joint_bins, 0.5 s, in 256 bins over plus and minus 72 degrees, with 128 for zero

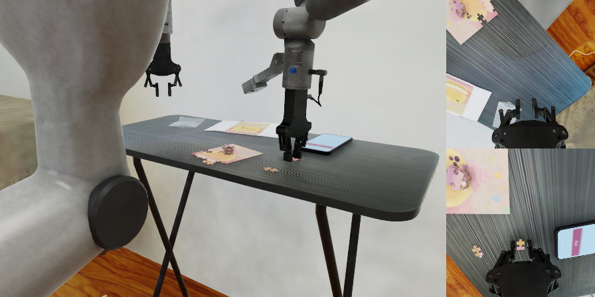R joints 83 40 -104 -97 36 64 44, 392 -143 14, 0 1 -100, 98 -19 0, 23. L joints -119 44 131 -106 -18 3 -66, 379 210 120, 0 0 -100, -71 71 0, 23. Camera -292 -451 238, 78 56 -28, 58 -82 0

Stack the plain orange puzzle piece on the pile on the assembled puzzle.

133 127 122 128 136 127 122 24 128 128 128 128 128 128 128 81
